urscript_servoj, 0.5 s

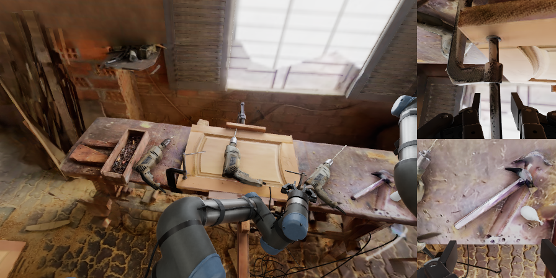R joints -121 -119 -62 -87 91 -26, 536 -863 291, 5 -1 -100, -10 -99 0, 88. L joints -152 -144 -72 5 121 155, 437 -411 177, 81 -40 -43, 39 91 -11, 35. Camera -111 2 995, 70 -1 -71, 2 -100 3
servoj([-2.1156, -2.0715, -1.0787, -1.5192, 1.5950, -0.4605]) # right
rq_move(0) # right
servoj([-2.6472, -2.5067, -1.2595, 0.0939, 2.1114, 2.7071]) # left
rq_move(154) # left

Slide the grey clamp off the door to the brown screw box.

servoj([-2.6429, -2.5277, -1.2304, 0.0809, 2.1110, 2.7006]) # left
rq_move(255) # left
